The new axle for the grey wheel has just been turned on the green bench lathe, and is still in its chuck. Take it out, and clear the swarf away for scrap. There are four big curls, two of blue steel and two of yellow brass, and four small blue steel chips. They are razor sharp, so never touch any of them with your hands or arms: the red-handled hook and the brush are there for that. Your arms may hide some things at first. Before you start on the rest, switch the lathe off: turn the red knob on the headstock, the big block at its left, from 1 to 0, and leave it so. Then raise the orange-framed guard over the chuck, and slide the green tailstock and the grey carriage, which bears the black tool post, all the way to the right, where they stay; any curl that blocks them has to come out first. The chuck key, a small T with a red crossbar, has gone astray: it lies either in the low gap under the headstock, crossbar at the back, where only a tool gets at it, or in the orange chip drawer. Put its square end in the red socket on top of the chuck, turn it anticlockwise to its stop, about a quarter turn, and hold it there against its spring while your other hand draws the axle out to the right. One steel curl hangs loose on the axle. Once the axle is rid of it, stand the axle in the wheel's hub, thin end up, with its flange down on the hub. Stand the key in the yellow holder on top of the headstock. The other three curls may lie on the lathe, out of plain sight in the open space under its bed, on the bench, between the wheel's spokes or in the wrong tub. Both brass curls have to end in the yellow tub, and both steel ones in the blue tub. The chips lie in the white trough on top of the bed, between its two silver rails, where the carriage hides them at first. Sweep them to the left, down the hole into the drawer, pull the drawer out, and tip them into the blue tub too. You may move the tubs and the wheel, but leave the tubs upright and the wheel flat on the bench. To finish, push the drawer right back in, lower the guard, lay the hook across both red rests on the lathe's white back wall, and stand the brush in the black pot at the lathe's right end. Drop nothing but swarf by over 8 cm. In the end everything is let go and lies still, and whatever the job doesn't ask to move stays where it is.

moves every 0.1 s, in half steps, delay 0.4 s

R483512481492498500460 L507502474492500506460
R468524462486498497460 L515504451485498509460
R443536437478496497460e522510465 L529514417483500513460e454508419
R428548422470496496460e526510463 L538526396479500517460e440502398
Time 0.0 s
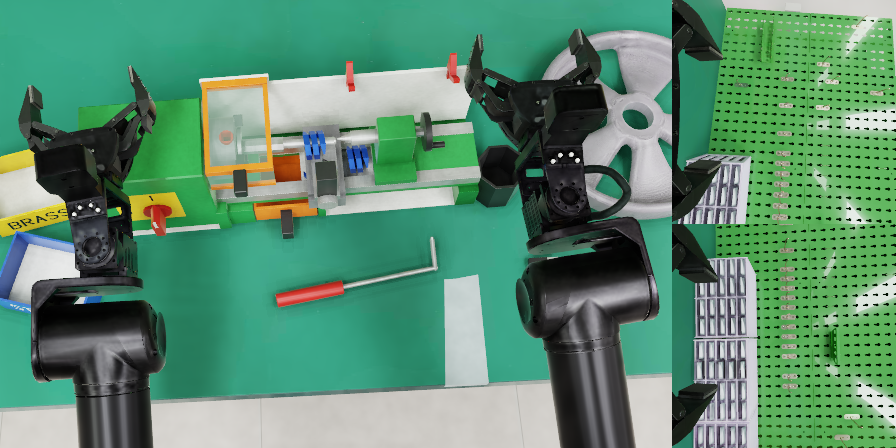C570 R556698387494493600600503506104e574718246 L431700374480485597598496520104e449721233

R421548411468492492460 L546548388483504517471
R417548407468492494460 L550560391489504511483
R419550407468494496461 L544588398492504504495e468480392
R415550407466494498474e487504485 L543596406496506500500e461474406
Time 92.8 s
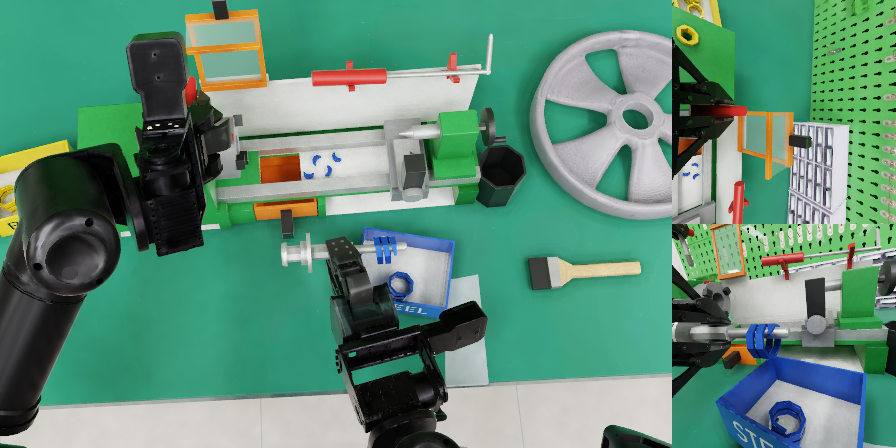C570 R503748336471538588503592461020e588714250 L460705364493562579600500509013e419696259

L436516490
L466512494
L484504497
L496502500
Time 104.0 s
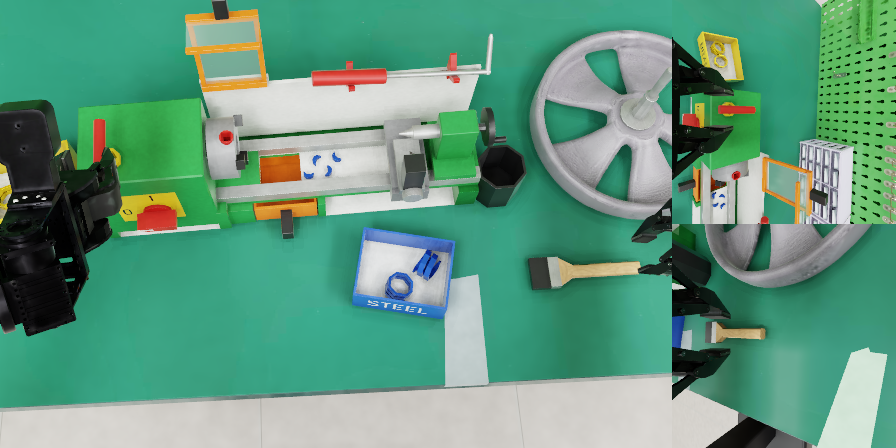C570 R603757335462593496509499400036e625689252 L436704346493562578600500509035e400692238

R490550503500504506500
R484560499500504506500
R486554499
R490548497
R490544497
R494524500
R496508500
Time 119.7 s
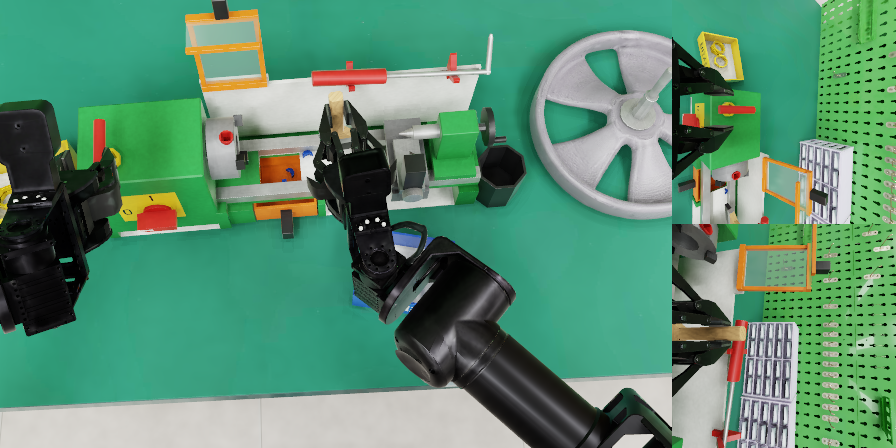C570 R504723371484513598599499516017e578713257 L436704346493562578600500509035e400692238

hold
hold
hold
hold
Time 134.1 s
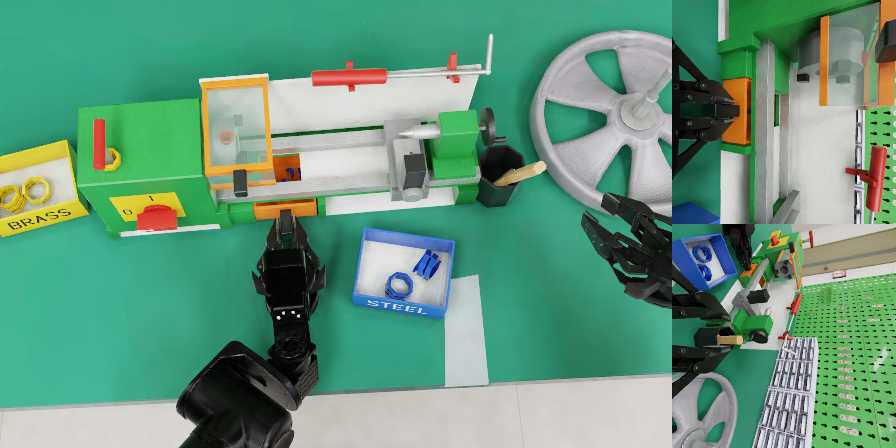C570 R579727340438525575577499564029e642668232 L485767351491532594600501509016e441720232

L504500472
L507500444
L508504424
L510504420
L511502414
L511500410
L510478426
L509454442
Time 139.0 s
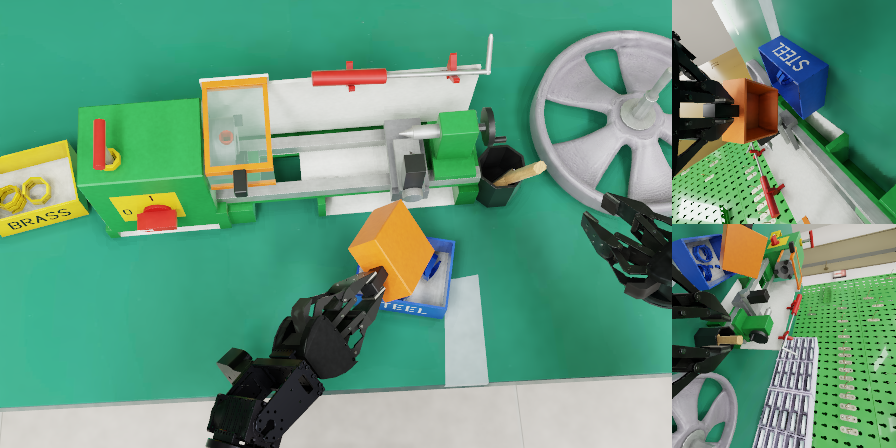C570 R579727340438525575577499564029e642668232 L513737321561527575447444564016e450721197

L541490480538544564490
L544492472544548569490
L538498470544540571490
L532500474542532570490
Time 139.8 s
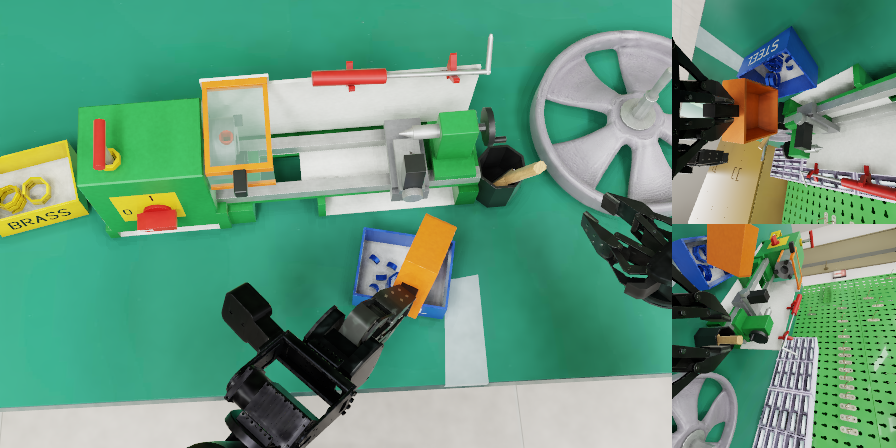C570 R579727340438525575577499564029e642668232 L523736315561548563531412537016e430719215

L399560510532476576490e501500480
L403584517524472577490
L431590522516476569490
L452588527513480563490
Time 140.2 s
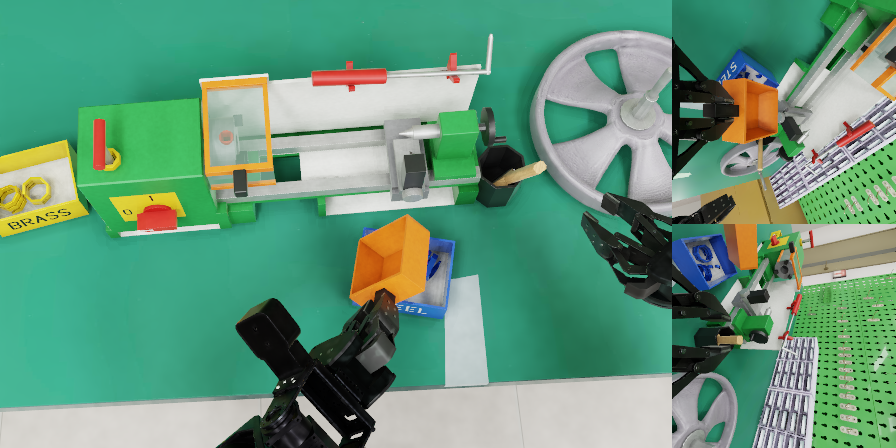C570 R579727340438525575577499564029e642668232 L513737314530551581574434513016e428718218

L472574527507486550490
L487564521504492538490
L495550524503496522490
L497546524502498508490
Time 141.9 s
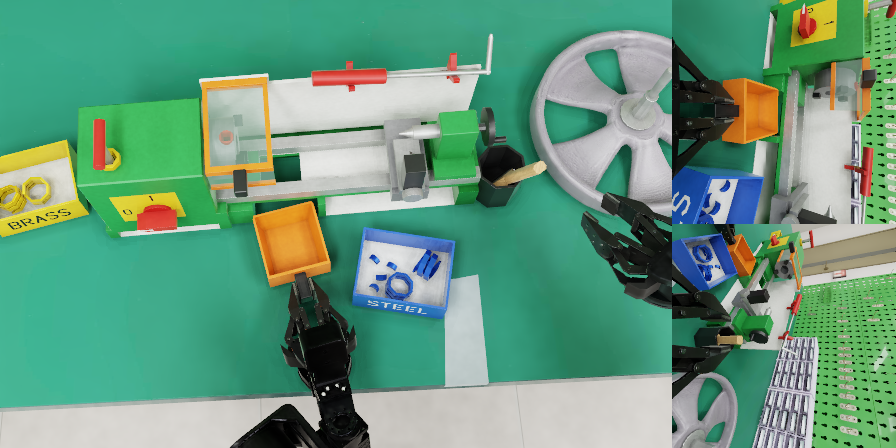C570 R579727340438525575577499564029e642668232 L492767329475532592597500526016e442721225

L492502502500512500490
L496502504500506500490
L498502508
L495502512
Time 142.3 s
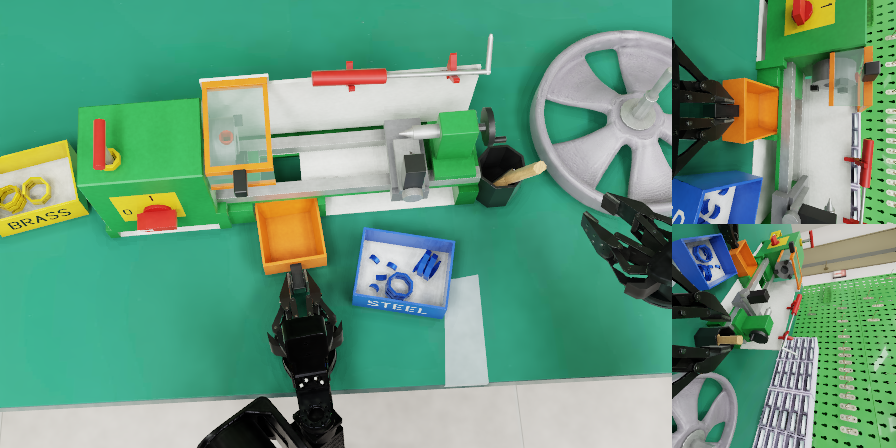C570 R579727340438525575577499564029e642668232 L489767331486531594599500515016e436719227

L495502514
L495502512
L496502506
hold
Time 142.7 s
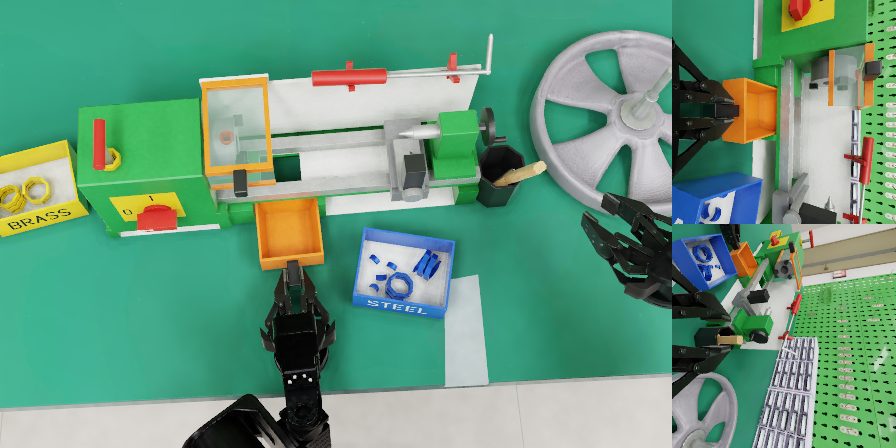C570 R579727340438525575577499564029e642668232 L488767333489531594599500511016e433719227

hold
hold
L497502524
L493502546
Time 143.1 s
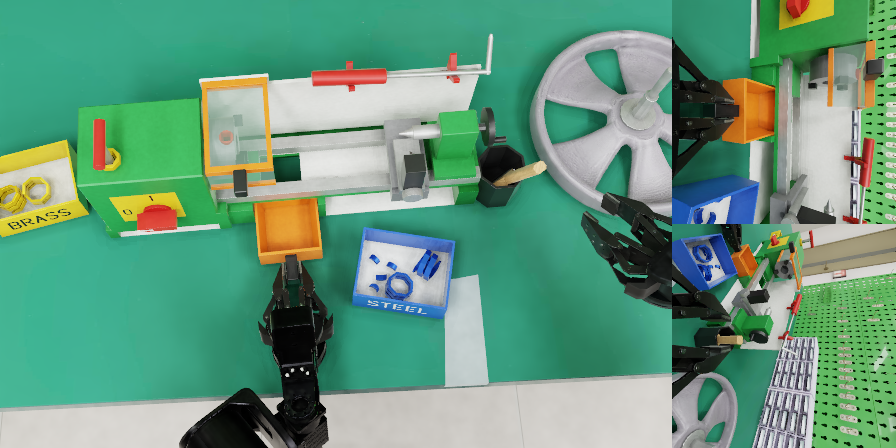C570 R579727340438525575577499564029e642668232 L488767334490531595599500511016e433718229

L491502556
L491502558
L493504550
L494504540
L496502528
L495504522
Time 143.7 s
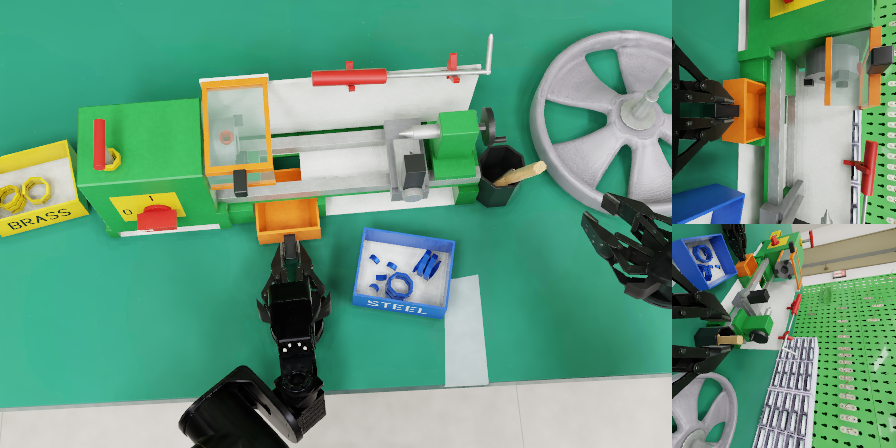C570 R579727340438525575577499564029e642668232 L487767343490531595599500511016e435718233

L497504512
L500500500
L500500500
L500504494
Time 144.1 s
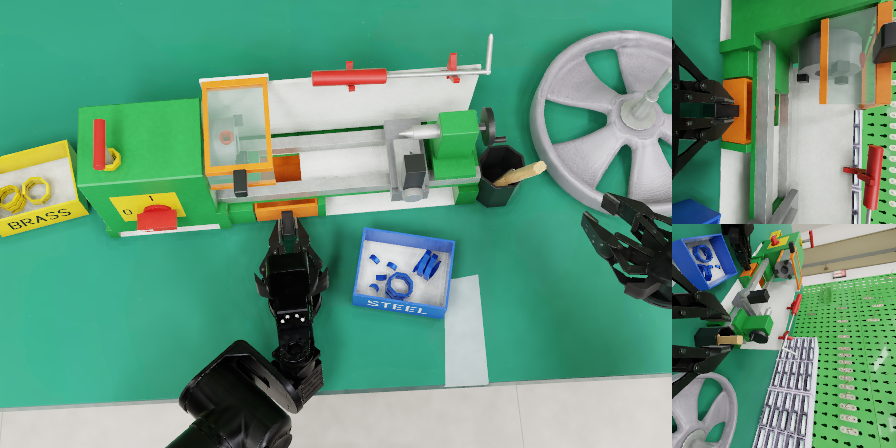C570 R579727340438525575577499564029e642668232 L486767351490531595599500511016e438718238

L502500494
L500502494
hold
hold
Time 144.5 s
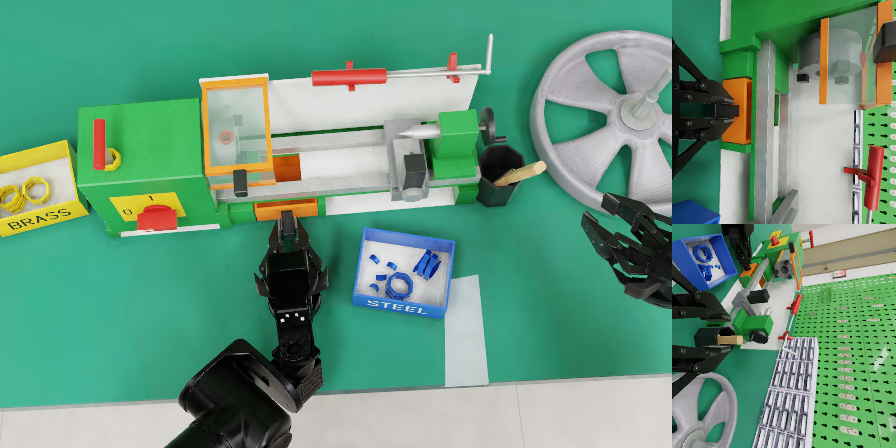C570 R579727340438525575577499564029e642668232 L486767351489531594599500511016e438718238

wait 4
L500500502
L500502504
L500502506
L500502508
L500502506
hold
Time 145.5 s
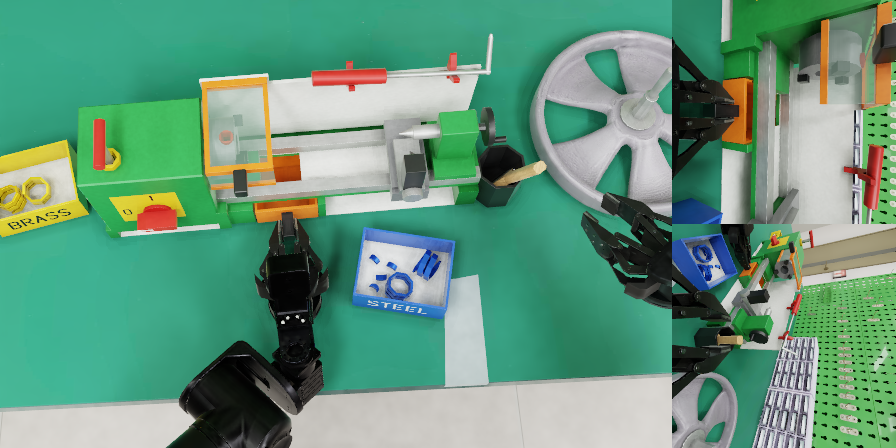C570 R579727340438525575577499564029e642668232 L486767350489531594599500511016e438718237

hold
hold
hold
hold
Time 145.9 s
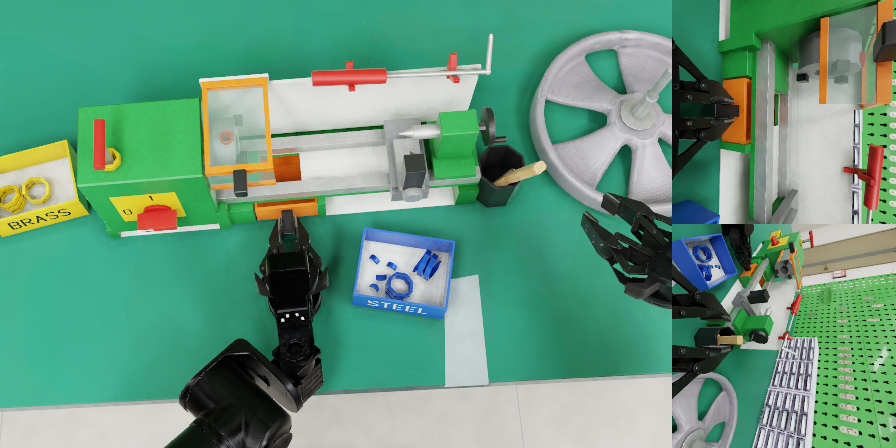C570 R579727340438525575577499564029e642668232 L486767351490531595599500511016e438718238

L500502500500500500521
L500502500500500500521
L500500500500500500517
L502498500500500498505
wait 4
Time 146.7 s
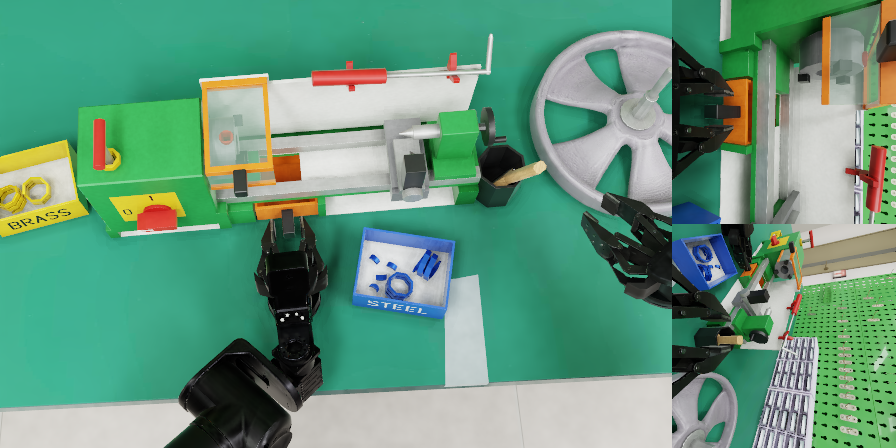C570 R579727340438525575577499564029e642668232 L486767351489531594599500511035e438718238

hold
L503486478
L504472456
L505466440
L508464432
L509470440
L507476450
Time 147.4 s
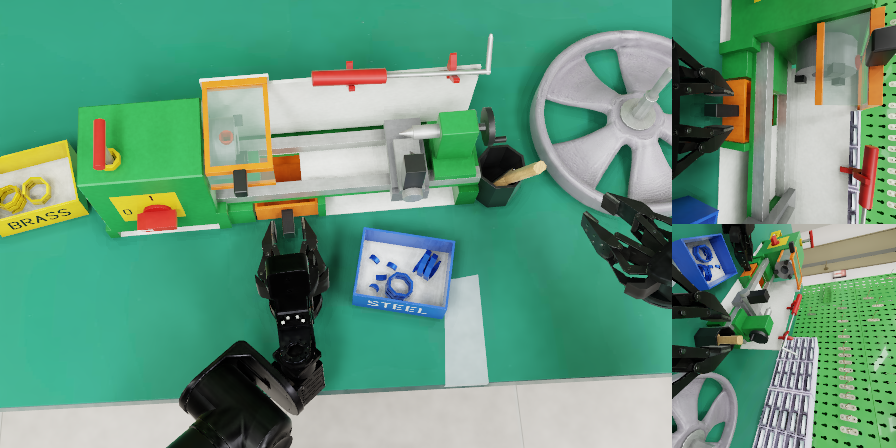C570 R579727340438525575577499564029e642668232 L486765349489531595599499512035e437718236

L502488472
L501500490
L498504496
L498504496
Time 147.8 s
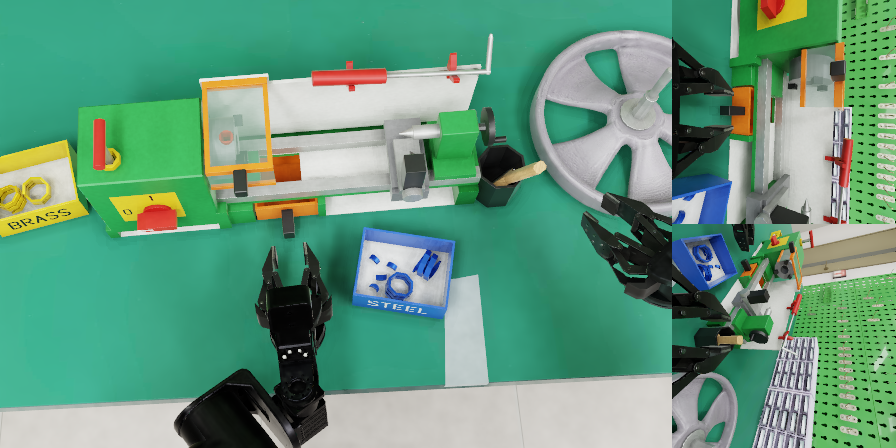C570 R579727340438525575577499564029e642668232 L487757337489531595599499511035e430717230

L498504498
L498504498
hold
hold
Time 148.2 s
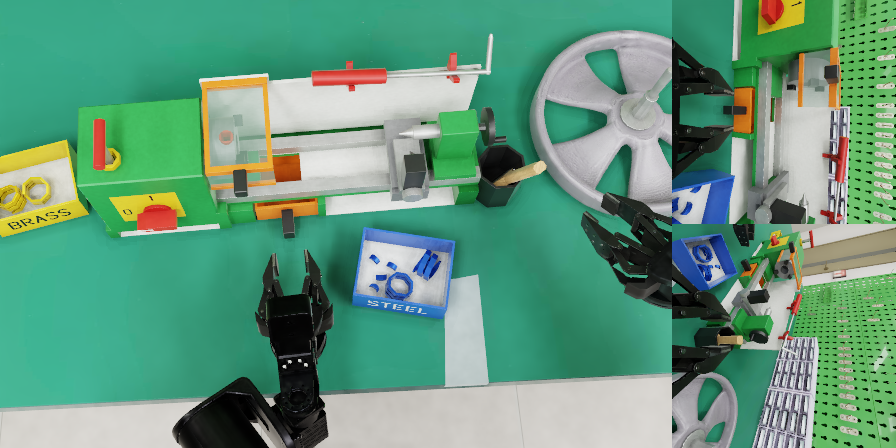C570 R579727340438525575577499564029e642668232 L488756335490531595599499511035e428717229

hold
hold
hold
hold
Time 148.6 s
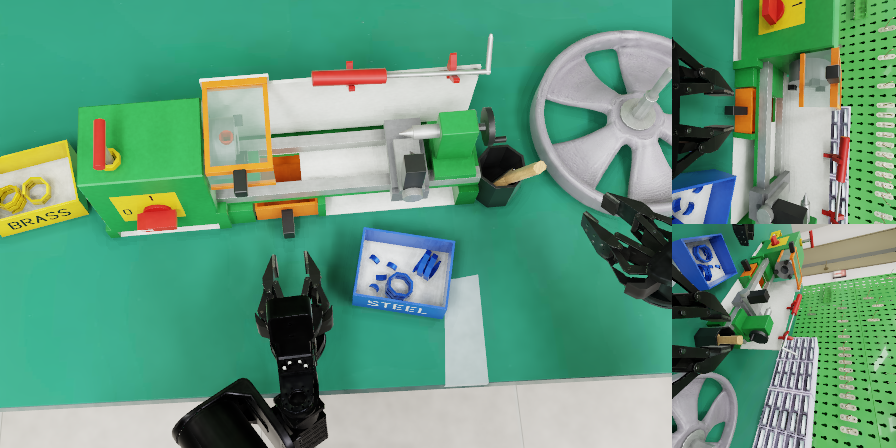C570 R579727340438525575577499564029e642668232 L488756335490531595599500511035e428717229

hold
hold
hold
hold
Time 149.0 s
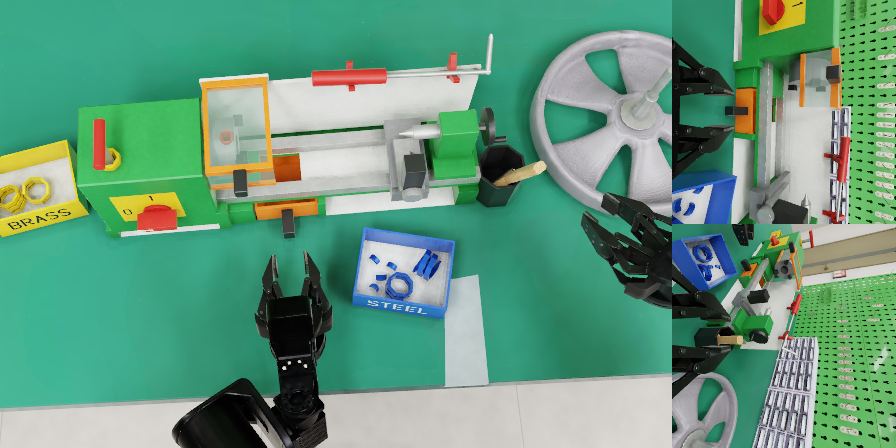C570 R579727340438525575577499564029e642668232 L488757335490531594599500511035e428717229

hold
hold
hold
hold
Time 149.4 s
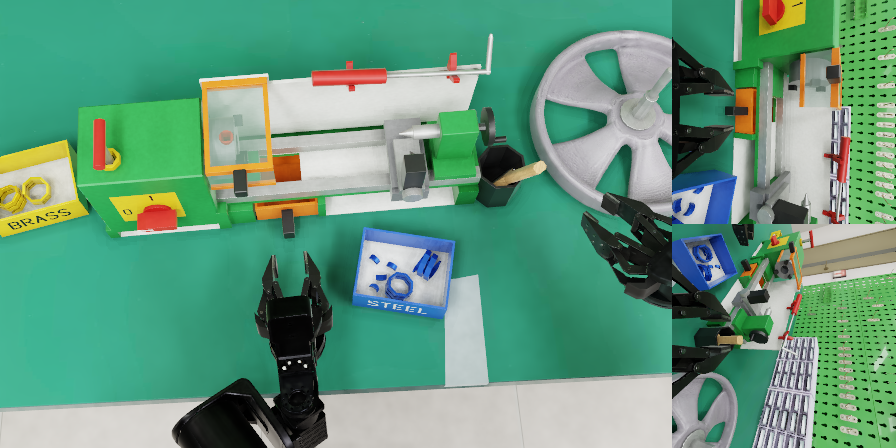C570 R579727340438525575577499564029e642668232 L488757335490531594599500511035e428717229

done
